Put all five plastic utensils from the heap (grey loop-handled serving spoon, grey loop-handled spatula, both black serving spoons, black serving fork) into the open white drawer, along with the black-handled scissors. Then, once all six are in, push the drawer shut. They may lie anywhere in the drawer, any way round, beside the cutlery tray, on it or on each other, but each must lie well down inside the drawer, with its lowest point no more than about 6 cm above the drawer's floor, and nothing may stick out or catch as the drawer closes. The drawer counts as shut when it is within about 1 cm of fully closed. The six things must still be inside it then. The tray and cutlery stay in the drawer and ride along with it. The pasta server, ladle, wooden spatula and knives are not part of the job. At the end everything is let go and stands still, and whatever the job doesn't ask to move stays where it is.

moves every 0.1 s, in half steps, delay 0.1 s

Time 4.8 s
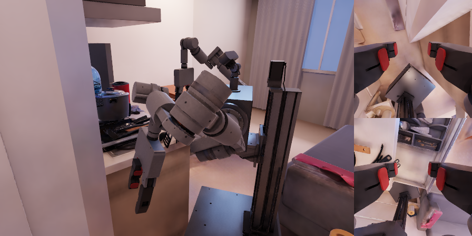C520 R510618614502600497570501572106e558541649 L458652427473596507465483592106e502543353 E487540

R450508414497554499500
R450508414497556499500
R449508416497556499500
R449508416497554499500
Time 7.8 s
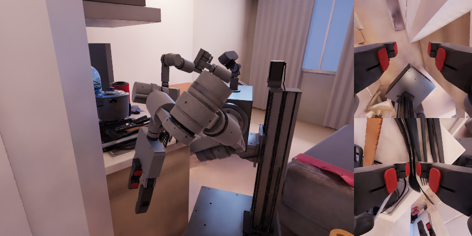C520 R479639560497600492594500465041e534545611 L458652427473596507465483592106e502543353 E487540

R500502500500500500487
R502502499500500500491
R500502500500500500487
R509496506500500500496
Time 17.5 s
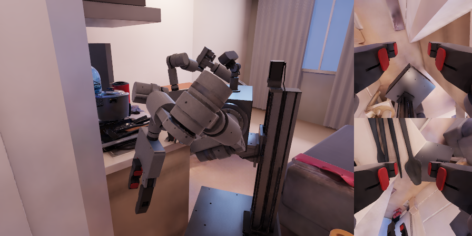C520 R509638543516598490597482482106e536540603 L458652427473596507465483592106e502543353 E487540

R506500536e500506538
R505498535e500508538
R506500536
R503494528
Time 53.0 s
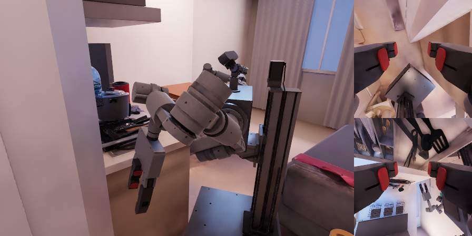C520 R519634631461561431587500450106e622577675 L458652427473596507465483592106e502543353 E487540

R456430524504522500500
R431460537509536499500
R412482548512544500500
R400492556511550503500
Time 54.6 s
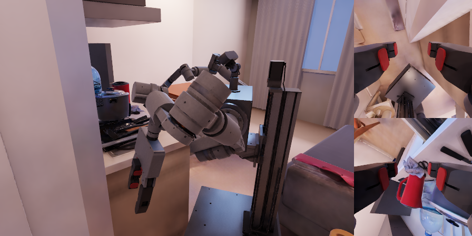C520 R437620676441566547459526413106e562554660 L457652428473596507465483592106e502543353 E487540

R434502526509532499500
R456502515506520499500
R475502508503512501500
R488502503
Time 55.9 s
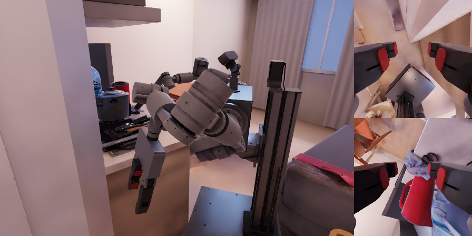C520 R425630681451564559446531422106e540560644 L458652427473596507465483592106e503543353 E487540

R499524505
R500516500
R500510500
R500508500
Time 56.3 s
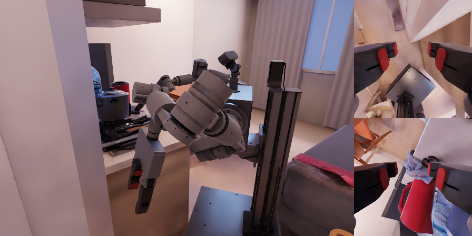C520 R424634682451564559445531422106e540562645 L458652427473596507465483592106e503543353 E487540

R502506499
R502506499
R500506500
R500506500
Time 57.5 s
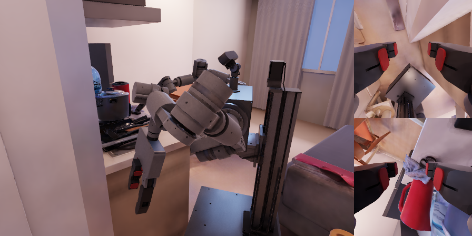C520 R426634678450563560444530422106e540562645 L458652427473596507465483592106e503543353 E487540

R509504483
R509504483
R507502484
R506500487
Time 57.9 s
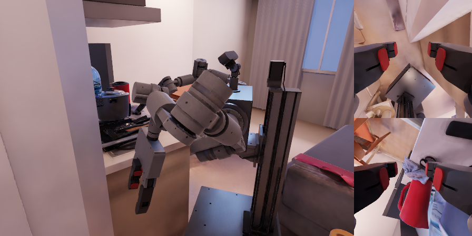C520 R427634675451563560444530422106e540561644 L458652427473596507465483592106e503543353 E487540

R501484490498498501500
R498468492498498504500
R485478483489496513500
R474492476483494522500
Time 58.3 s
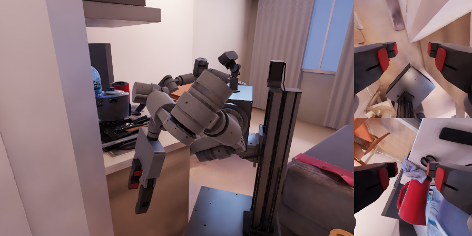C520 R426631672447564556446525420106e542561647 L458652427473596507465483592106e503543353 E487540

R468500475479494527500
R467502473477494528500
R477502481484494519500
R487500489489496513500e518526526
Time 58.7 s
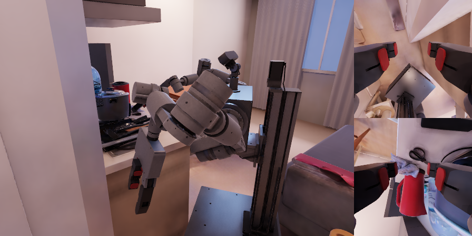C520 R420631667434560544447504415106e549563655 L458652427473596507465483592106e503543353 E487540

R494500494495498508500e508520514
hold
hold
hold
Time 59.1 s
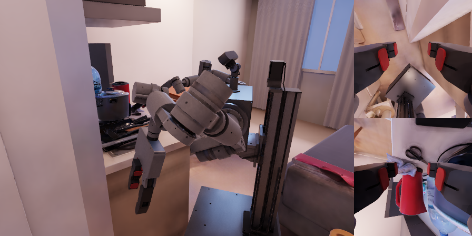C520 R420631666431559543447500415106e551567658 L458652427473596507465483592106e502543353 E487540

hold
R497510499503502505493
R496518498506502510493
R495530499508502514489
R494540501508502514491
R494530501507500508515
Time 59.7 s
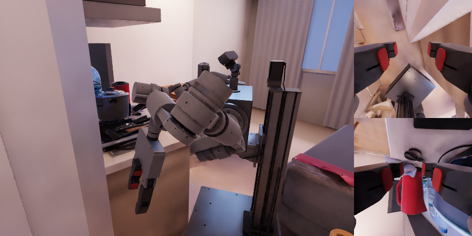C520 R418636667427550547445499416089e550571659 L458652427473596507465483592106e502543353 E487540

R494520501
R498512501500500500508
R500506500
R500506500e498486497
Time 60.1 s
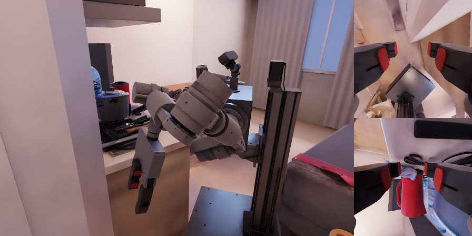C520 R418639667427548548446500416078e549574658 L458652427473596507465483592106e502543353 E487540

R500506500500500500505e498482497
R499504498500500500505
R499502498
R500504500
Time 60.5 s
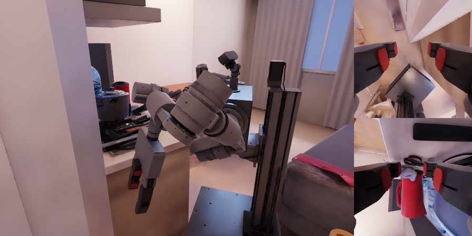C520 R418640667426548548445499416079e549572658 L458652427473596507465483592106e502543353 E487540

R500504500500498500505
R500502500500500500487e501486497
R500504500500500500487e496482493
R499504498500500500487
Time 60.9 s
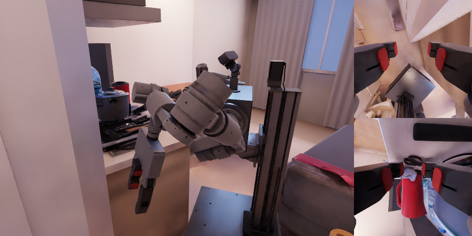C520 R418640667426548547446499416071e549571658 L458652427473596507465483592106e502543353 E487540

R501504497500500500487
R502504499501500497487
R500502500502500499487
R501504502500500500487
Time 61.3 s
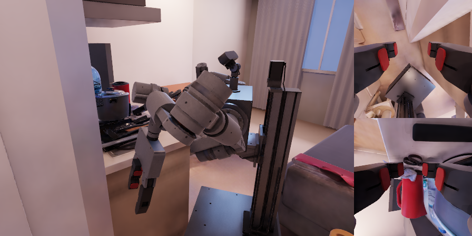C520 R418640667426548548445499416048e549570657 L458652427473596507465483592106e502543353 E487540

R502504499500500500487e502488499
R502502499500498500487e501486497
R500502500500498500487
R503490498500500500493
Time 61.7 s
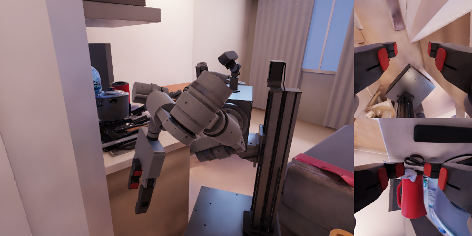C520 R418640667426548548445499416038e549569657 L458652427473596507465483592106e502543353 E487540

R505476497500500500493
R510456494500500500493
R514438492
R509446495
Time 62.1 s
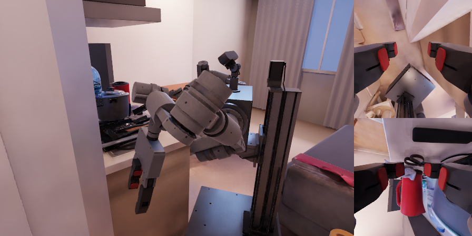C520 R420634665426549547446500416037e550565657 L458652427473596507465483592106e502543353 E487540

R506462499
R504482500
R501494502
hold
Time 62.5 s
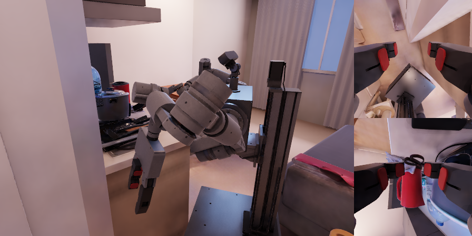C520 R421629664426549547446500416037e552562657 L458652427473596507465483592106e502543353 E487540

hold
R515498505
R530496510
R558496519500492500490
R582496527500486500490
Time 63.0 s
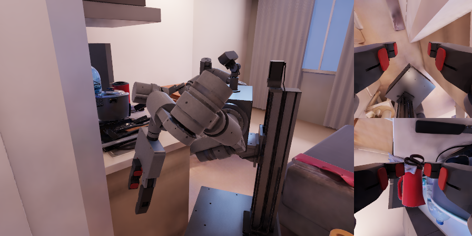C520 R425629664426549545448500415037e558561660 L458652427473596507465483592106e503543353 E487540

R602500537499470498490
R611504536498454497490
R614500539496450498490
R614502539495450499490
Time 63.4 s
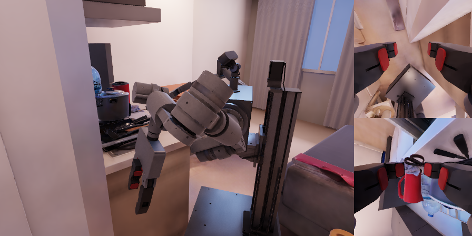C520 R447629672418551525472503404037e594564675 L458652427473596507465483592106e503543353 E487540

R612512531493452500490e683598478
R611510524492446502490e639608471
R601534508490448504490e604594471
R591552491491450508490e579572473
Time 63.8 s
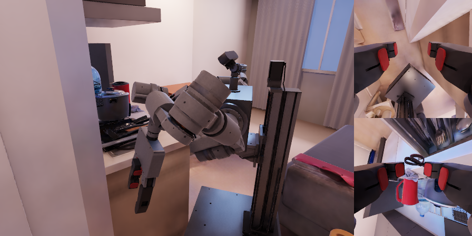C520 R465634680417556506496504400037e625575674 L457652428473596507465483592106e502543353 E487540

R569574483491462512490e561548477
R545594482493476511490e538522486
R525592492494492506490e516502495
R511570495
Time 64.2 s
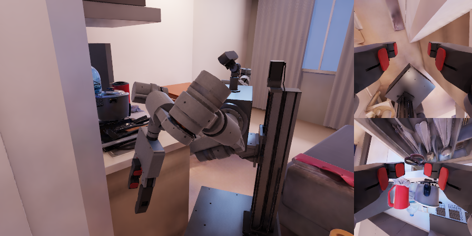C520 R478654679417554487516500401036e633582671 L457652428473596507465483592106e502543353 E487540

R502550496
R502542499
R503536498
R503530498
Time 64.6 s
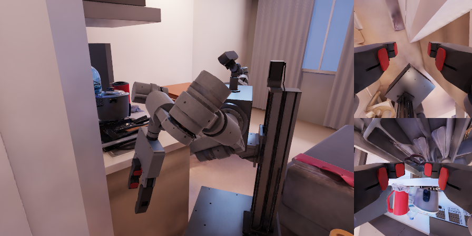C520 R477661678416553487516500401036e632580671 L457652428473596507465483592106e502543353 E487540

R503514501498502501540
R501498502498502501540
R499492503499502498540
R499492503499502498535
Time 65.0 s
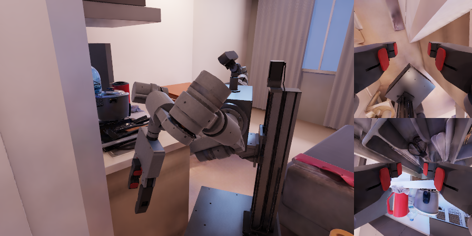C520 R477663678416553487515500401084e631579672 L457652428473596507465483592106e502543353 E487540

R500492500498500501523
R501492502
hold
hold
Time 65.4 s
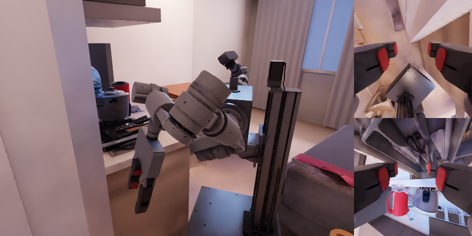C520 R477661677416553486516500401106e632580672 L457652428473596507465483592106e502543353 E487540

hold
hold
hold
hold
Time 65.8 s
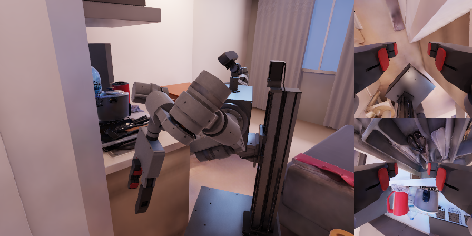C520 R477661678416552486516500401106e632580671 L457652428473596507465483592106e502543353 E487540

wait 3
R504488502
R508476505
R521448511
R530422515
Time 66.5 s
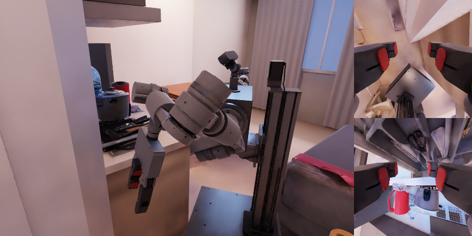C520 R479656678416553486516499401106e635583670 L458652427473596507465483592106e502543353 E487540

R554424528502496499490
R576432536502490499490
R595460541501484497469
R608486542500482496476
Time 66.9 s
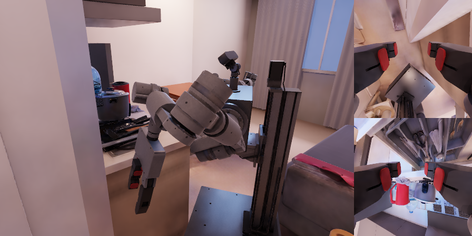C520 R493641686418553481523500403042e639590667 L458652427473596507465483592106e502543353 E487540

R614500538500480496485
R613502539501478497469
R606510536501478497475
R598518534501482497485
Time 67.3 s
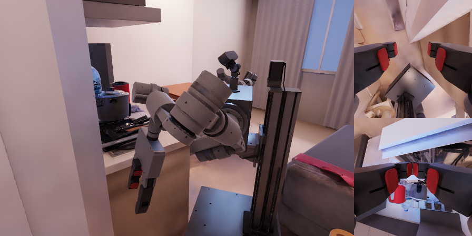C520 R518642696423556470537500407012e636587669 L458652427473596507465483592106e502543353 E487540

R572546519501486497496
R548572506501490497500
R521586492500494500500
R501598486
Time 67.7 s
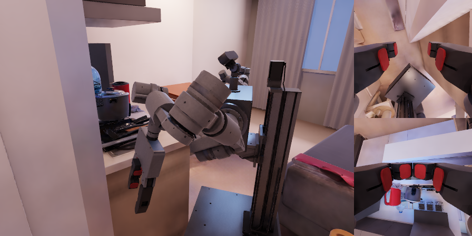C520 R530656698426557464544500410001e629580672 L457652428473596507465483592106e502543353 E487540

R492578484
R488552484
R482530483
R480518482
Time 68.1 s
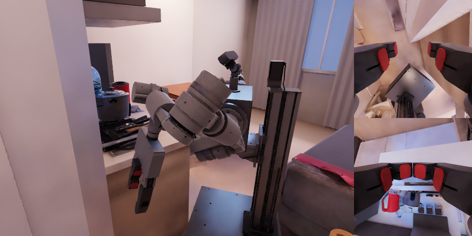C520 R527668694426557463544500410001e626578674 L457652428473596507465483592106e502543353 E487540

R476508484
R476502484
R475500482
R473500483
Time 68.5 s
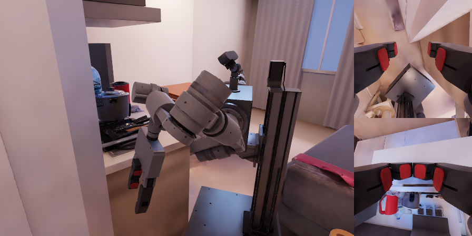C520 R522670690426557463544500410001e628578673 L457652428473596507465483592106e502543353 E487540

R469500479
R464500475
R451500466
R442500458
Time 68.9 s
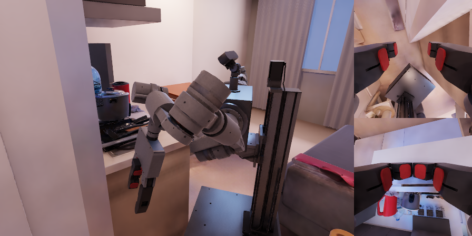C520 R514670684426557463544499410001e630579672 L457652428473596507465483592106e502543353 E487540

R439500458
R438500456
R438500456
R438500456
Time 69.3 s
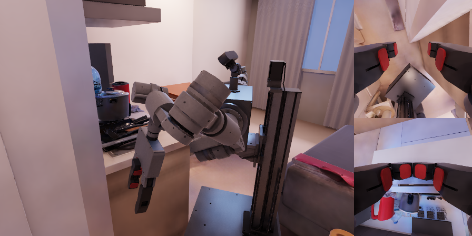C520 R501670674426557463544499410001e629579672 L457652428473596507466483592106e502543353 E487540

R436500457
R437500454
R438500456
R438500456
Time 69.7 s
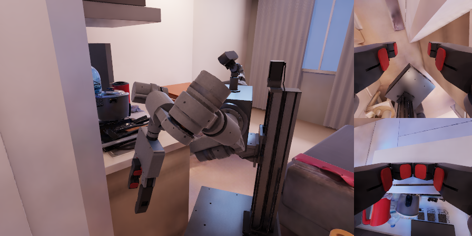C520 R489670666426557464544500410001e624577674 L457652428473596507465483592106e502543353 E487540

R438500456
R437500454
R436500453
R437500454
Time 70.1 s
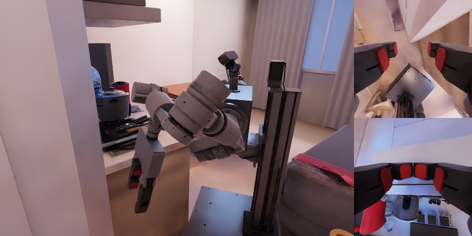C520 R474669655426557464544500410001e614574676 L457652428473596507465483592106e502543353 E487540

R448502461
R458500470
R474500481
R485500488
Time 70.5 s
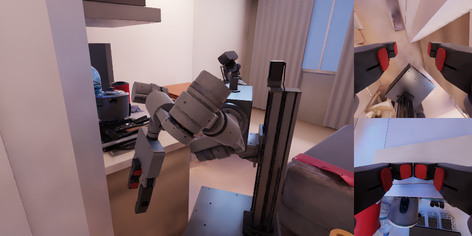C520 R465669648426557463544500410001e606573677 L457652428473596507465483592106e502543353 E487540

R488502491
R489502493
R489500493
R490500492
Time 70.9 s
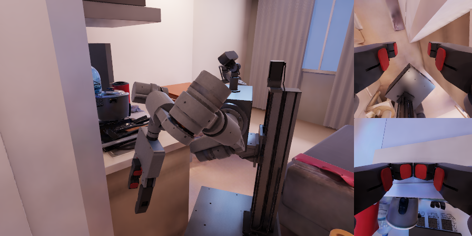C520 R462669646426557463544500410001e604572677 L457652428473596507465483592106e502543353 E487540

R490500492e493508500
R489500493e491508501
R491504494
R494502494
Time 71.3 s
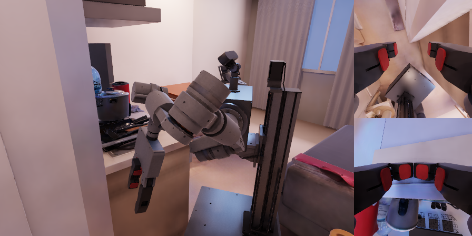C520 R461670646426557464544500410000e603573677 L457652428473596507466483592106e501543353 E487540

R498500497
R499500498
hold
hold
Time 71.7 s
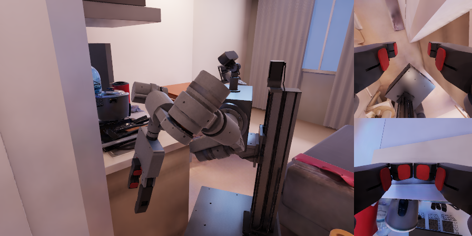C520 R461670645426557464544500410000e603573677 L457652428473596507466483592106e501543353 E487540

R509498506
R517496513
R537494526
R552488539
R557478543500500500540
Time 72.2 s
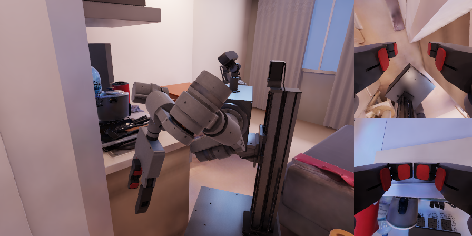C520 R465669648427557463545499410000e607573677 L458652427473596507465483592106e502543353 E487540

R555470544500500500540
R554468542500500500540
R553466541500500500540
R536476529500500500540
